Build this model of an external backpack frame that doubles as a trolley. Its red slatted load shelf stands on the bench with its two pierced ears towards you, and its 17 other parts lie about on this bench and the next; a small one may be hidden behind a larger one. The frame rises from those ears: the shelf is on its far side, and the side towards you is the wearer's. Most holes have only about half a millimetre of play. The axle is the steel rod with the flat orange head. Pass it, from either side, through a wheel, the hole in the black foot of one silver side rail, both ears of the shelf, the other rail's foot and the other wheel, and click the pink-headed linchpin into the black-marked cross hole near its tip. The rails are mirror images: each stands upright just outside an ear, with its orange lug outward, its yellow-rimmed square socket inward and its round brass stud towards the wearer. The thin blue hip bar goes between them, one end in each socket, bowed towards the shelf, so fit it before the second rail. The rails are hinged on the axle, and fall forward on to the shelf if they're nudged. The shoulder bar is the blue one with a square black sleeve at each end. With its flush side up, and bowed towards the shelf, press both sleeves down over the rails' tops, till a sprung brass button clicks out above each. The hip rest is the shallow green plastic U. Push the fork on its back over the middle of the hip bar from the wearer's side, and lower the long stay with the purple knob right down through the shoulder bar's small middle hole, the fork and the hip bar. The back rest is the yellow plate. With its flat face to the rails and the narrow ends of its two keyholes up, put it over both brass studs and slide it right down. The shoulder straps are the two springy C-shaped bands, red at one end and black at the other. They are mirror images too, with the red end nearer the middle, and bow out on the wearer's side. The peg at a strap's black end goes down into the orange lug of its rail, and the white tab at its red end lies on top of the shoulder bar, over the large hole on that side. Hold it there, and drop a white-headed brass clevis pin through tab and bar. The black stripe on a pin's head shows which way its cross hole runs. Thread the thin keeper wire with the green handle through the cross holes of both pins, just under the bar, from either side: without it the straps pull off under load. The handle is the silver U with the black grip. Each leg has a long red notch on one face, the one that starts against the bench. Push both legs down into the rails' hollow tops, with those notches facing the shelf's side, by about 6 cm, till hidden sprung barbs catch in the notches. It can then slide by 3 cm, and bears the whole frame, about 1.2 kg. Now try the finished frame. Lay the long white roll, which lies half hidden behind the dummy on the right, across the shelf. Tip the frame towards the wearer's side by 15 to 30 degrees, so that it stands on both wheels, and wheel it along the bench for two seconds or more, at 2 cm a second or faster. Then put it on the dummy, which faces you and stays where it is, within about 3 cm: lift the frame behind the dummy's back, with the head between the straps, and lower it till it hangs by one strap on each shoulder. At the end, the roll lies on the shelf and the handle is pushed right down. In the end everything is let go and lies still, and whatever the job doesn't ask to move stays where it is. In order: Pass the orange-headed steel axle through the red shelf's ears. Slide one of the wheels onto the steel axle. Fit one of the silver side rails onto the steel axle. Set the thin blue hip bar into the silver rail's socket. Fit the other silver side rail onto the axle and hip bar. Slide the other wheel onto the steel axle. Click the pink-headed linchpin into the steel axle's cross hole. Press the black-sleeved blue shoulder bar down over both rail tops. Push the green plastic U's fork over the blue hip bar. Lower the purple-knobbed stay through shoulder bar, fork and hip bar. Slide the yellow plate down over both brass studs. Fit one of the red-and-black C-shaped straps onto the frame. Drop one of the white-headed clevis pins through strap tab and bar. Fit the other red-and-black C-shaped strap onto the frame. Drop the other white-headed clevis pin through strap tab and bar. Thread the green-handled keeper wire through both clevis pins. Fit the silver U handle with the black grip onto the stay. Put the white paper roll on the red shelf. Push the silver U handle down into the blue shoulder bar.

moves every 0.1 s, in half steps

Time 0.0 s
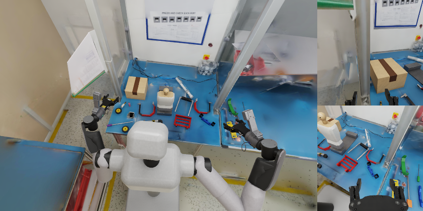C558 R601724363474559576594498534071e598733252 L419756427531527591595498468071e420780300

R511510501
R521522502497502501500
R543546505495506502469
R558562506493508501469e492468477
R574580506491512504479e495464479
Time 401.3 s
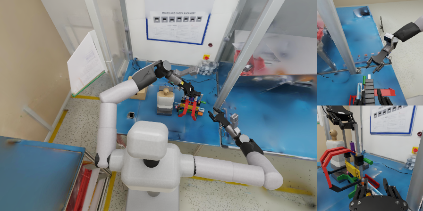C558 R588754400441500581581500559038e618704287 L556721408575564484478502403031e438688374

L502500513
L502500513
L490490510
L480482507
L467470510
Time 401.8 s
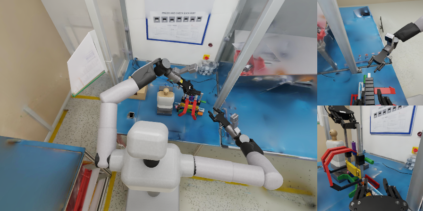C558 R588754400441500581581500559038e618704287 L554719411575564483477501403031e438688374

L459464512
L458462511
L459464509
L480472516515498492500
L503478524528498486500
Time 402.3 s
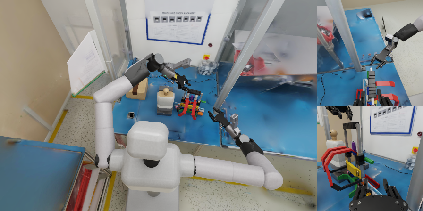C558 R588754400441500581581500559038e618704287 L546711415578562489479510403031e431685373

L517482523538500480500
L521484529545500479500
L515488522549500481500
L514490512551498482500
L511494497550500484500e460524499
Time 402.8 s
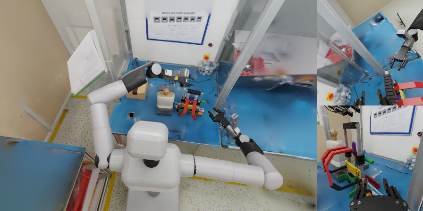C558 R588754400441500581581500559038e618704287 L551707421587547515486554417031e422688372

L507498488551502486500e462524498
L503496481548500487500
L500494479550500488500
L497496471550500491500
L494496465549500493500
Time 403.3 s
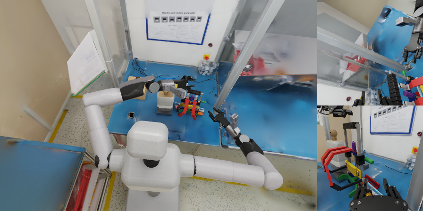C558 R588754400441500581581500559038e618704287 L552705417591524533494588452031e414691371

L489502453551500494500
L485508449553500495500
L483524448545500497500
L481532456540500497500
L483554477530498500500
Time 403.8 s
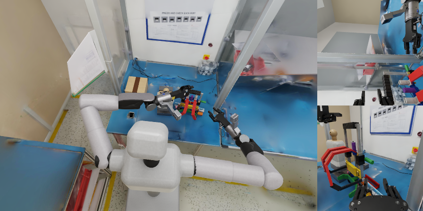C558 R588754400441500581581500559038e618704287 L548708407592503540499600494031e409693370

L486572497521496502500
L491562504514496503500
L495548502510498503500
L498522499
L500510500
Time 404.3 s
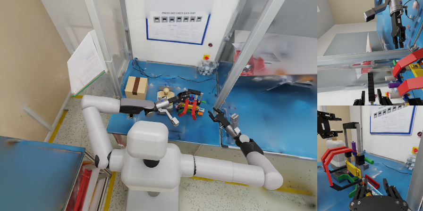C558 R588754400441500581581500559038e618704287 L547719407591501542497600505031e410697371

hold
Le497510501
Le496510500
hold
L507498508
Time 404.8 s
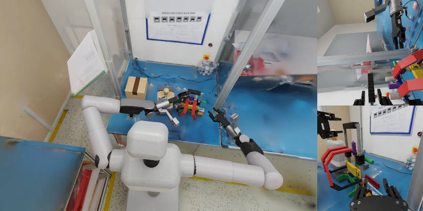C558 R588754400441500581581500559038e618704287 L547719406591501542497600505031e410698371

L517500514
L527502517
L533502518
L533500515
L528500511
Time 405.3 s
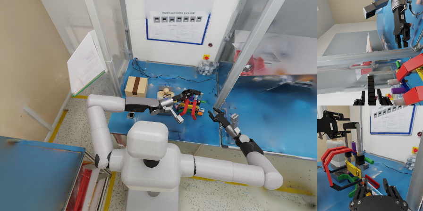C558 R588754400441500581581500559038e618704287 L554719411590500543497600505031e416699374

L521500507
L518500505
L510500503
L504500500
L503500499499500502469
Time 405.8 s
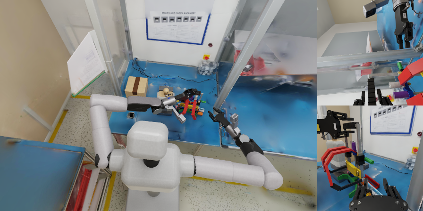C558 R588754400441500581581500559038e618704287 L556719412591500543497600505031e419699374

L501500498499500502469
L500498500500500500482
L500498500500500500483
L500498500500500500483
L500498500500500500483
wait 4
L498476499504500497490
L497456501506500497490
L494436506510498494490
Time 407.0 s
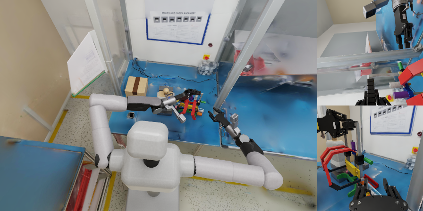C558 R588754400441500581581500559038e618704287 L556718412590502543495600505018e419698374

L496422512511498492490
L496412520507496492490
L496408528504496493490
L496406532506494494490
L497406535506494494490
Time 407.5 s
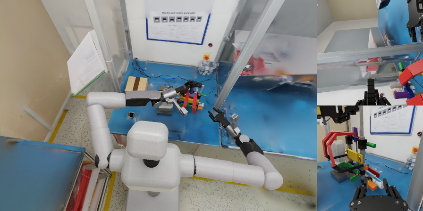C558 R588754400441500581581500559038e618704287 L555705418589501546495600506018e418692373

L497406535506494494490
L499406531506494494490
L497406530506494494490
L497406530506494494490
L494410536504494493490
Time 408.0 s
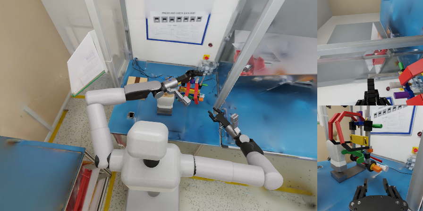C558 R588754400441500581581500559038e618704287 L555690426586502550495600505018e420686371

L492412539504494493490
L487418545506492494490
L485420549506492494490
L482424550504494493490e507494499
L482426547504494493490e507496499
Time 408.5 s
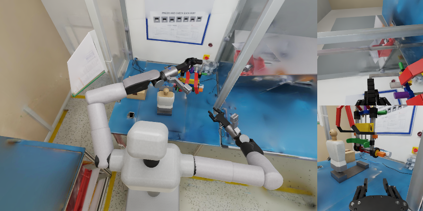C558 R588754400441500581581500559038e618704287 L552677438583502555495600504018e421683370

L469436540504494493490
L459448530505496496490
L442454519505498496490
L432458513506498494490
L425464507506498494490
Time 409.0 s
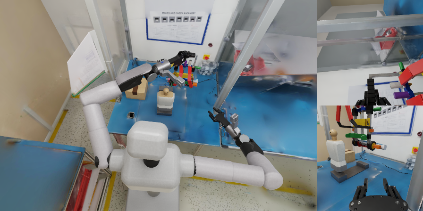C558 R588754400441500581581500559038e618704287 L540673444582502557496600503018e415683368

L428470502505498496490
L428470502505498496490
L428470502506500494490
L453470502506500494490
L460472494505498496490
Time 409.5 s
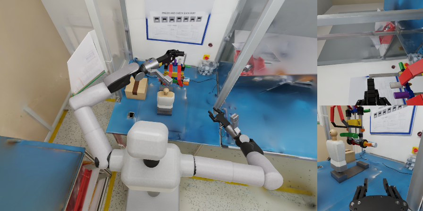C558 R588754400441500581581500559038e618704287 L526672445582501557496600503018e404685364

L461474484
L457472486505500496490
L466472486505500496490
L475474484505500496490
L482474483505500496490
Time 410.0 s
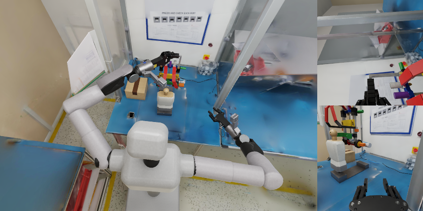C558 R588754400441500581581500559038e618704287 L519672441582502557496600503018e398686360

L484474487505500496490
L484472487506500494490
L483472489506498494490
L483472489506498494490
L487470491506500497490
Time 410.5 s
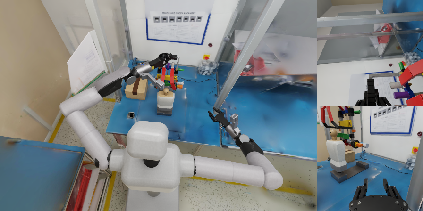C558 R588754400441500581581500559038e618704287 L516673438582502557496600503018e394686358

L492470493506500497490
L495472497505500496490
L495474497506500494490
L495474497506500494490
L496474498505500496490
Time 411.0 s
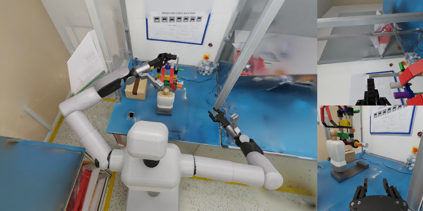C558 R588754400441500581581500559038e618704287 L515672438582501557496600504018e394686358

L496474498505500496490
L496474500505500496490
L496472500505500496490
L496474500505498496490
L496474498505498496490
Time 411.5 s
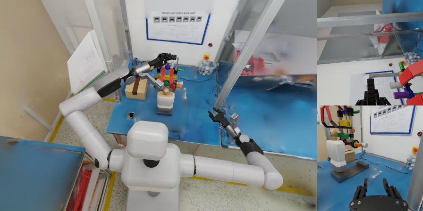C558 R588754400441500581581500559038e618704287 L515672438582502557495600503018e394686358

L499472497506500494490
L498472499506500494490
L496472498505500496490
L496474498505500496490
L496474498505500496490
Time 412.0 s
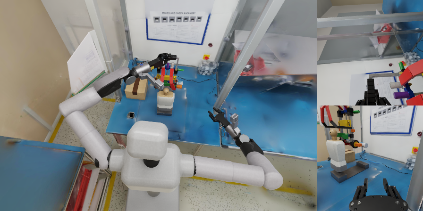C558 R588754400441500581581500559038e618704287 L515673438582502557495600503018e394686358

L496472498506500494490
L496472498506500494490
L497482489504500493490
L494494481501498494490
L495506479499498493490
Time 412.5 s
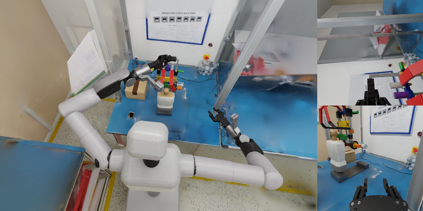C558 R588754400441500581581500559038e618704287 L515674436582502558497600502018e392687357

L495510479499500493490
L495520488501500494490
L496528495503498495490
L496532500505498496490
L496534498505500496490
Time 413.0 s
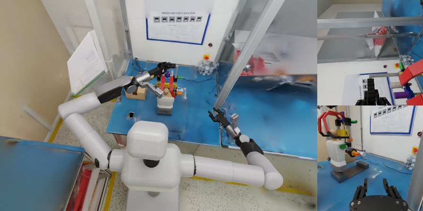C558 R588754400441500581581500559038e618704287 L515686433582502558498600501018e390691357

L496532500505500496490
L496534500
L497534501505500496490
L497534501505500496490
L497528501
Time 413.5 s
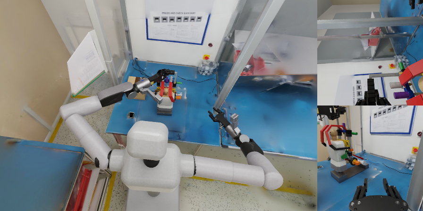C558 R588754400441500581581500559038e618704287 L515698433582501557498600501018e389696357

L498524499
L498514499503498495490
L498508499
L498504499505500496490
L497504501506500497490
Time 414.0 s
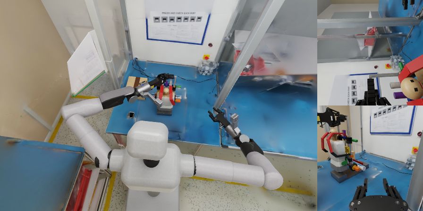C558 R588754400441500581581500559038e618704287 L515708433582502558498600500018e389699358

L497506501505500496490
L497506501505500496490
L498504499505500496490
L500506500505500496490
L500504500505500496490
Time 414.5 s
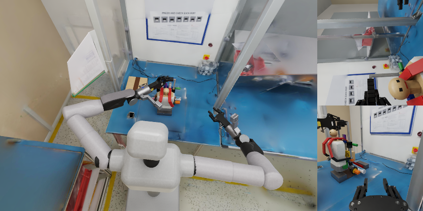C558 R588754400441500581581500559038e618704287 L514714433582501558498600501018e389701359

L500504500
L499502502
hold
L498504504
L498508504
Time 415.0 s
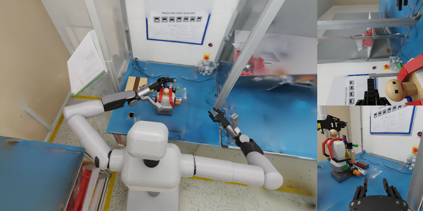C558 R588754400441500581581500559038e618704287 L515715432582499557500600502018e389702359

L497512505
L497514505
L497514505
L496512507
L496510507
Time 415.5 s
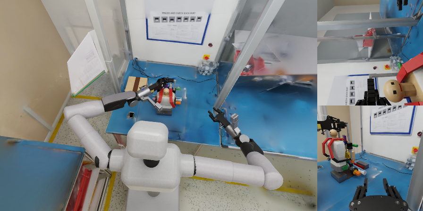C558 R588754400441500581581500559038e618704287 L515716432582498557500600503018e390703359

L497510505
L497506505
L497504505
L495504504
L495504504
L497504505
L497504505
L497502505
L495502504
L495502504
L497504505
L497504505500498500514
L497502505500498500509
L496502503500498500507
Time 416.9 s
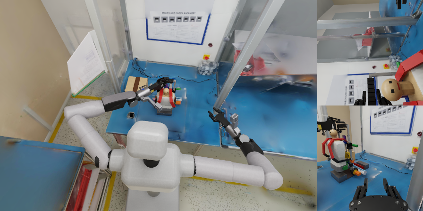C558 R588754400441500581581500559038e618704287 L514716433582498558500600503027e389703359

hold
hold
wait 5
L475502484
L452502467
L452500467
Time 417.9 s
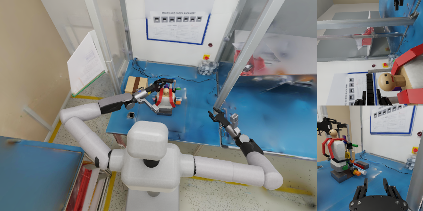C558 R588754400441500581581500559038e618704287 L508717429581498558500600503027e385703354

L455494466499500502500
L452490463497502505500
L476464485490500515500
L510440507484500525500
L533418518488502526500
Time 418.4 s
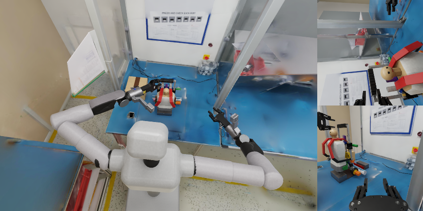C558 R588754400441500581581500559038e618704287 L503712426580516557486599491027e380698348

L538422523489502524500
L550452529494500515500
L558474536
L543498526
L519516510
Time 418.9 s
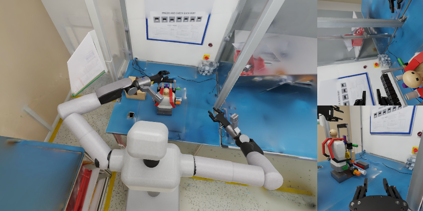C558 R588754400441500581581500559038e618704287 L514704432578525557478597488027e390690356

L507530504
L504534500
L503530499
L501526498
L501528498
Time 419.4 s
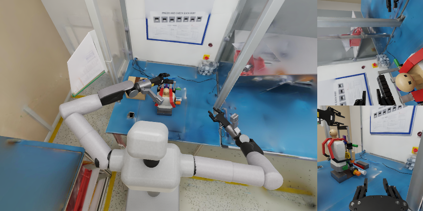C558 R588754400441500581581500559038e618704287 L514711433579525557478597488027e391692357

L501526498
L501522498
L501518498
L500518500
L500518500
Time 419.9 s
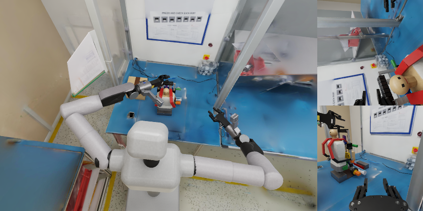C558 R588754400441500581581500559038e618704287 L514714433579524557478597489027e391693358

L498522499
L499522497
L499522497
L498522499
L498522499
L499522497
L499520497
L498520499
L498522499
L498522499
L498520499
L498520499
L498522499
L498522499
L498520499
L498520499
L498522499
L494498494
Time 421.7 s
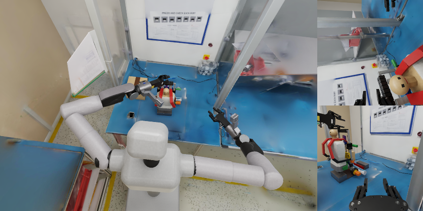C558 R588754400441500581581500559038e618704287 L514714432579523557479597489026e390693357

L487476491
L466470479
L455470469
L455480469
L476488482
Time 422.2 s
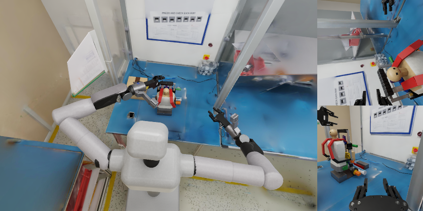C558 R588754400441500581581500559038e618704287 L506710427578525557478597488026e383693350

L481490485
L480490482
L479488484
L483490486
L486492488
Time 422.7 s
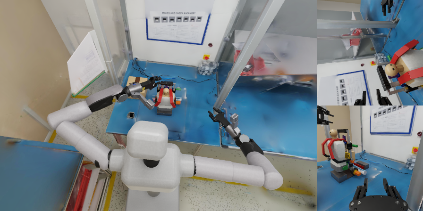C558 R588754400441500581581500559038e618704287 L501708424578525557478597488026e379694345

L490492490
L490492490
L490492490
L489494492
L494494494
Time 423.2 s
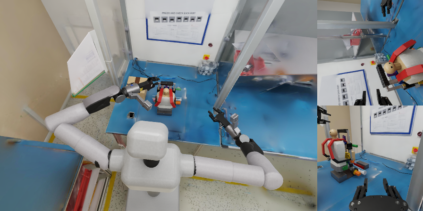C558 R588754400441500581581500559038e618704287 L498707422578525557478597488026e377695342

L497496496
L502498496
hold
hold
hold
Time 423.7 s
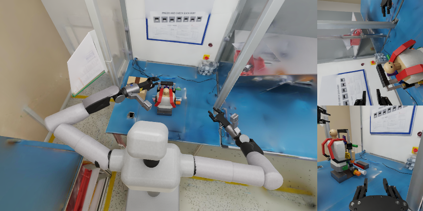C558 R588754400441500581581500559038e618704287 L498707422578525557478597488026e377695342

hold
hold
hold
hold
hold
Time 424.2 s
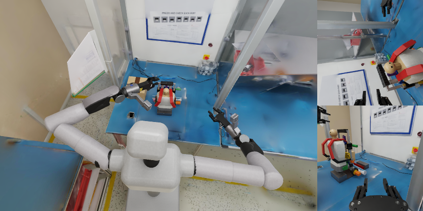C558 R588754400441500581581500559038e618704287 L498707422578525557478597488026e377695342

hold
hold
hold
hold
hold
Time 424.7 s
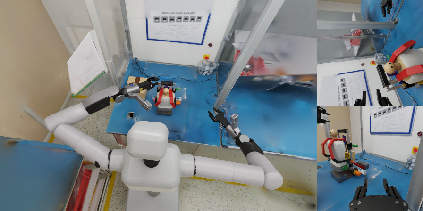C558 R588754400441500581581500559038e618704287 L498707422578525557478597488026e377695342

done
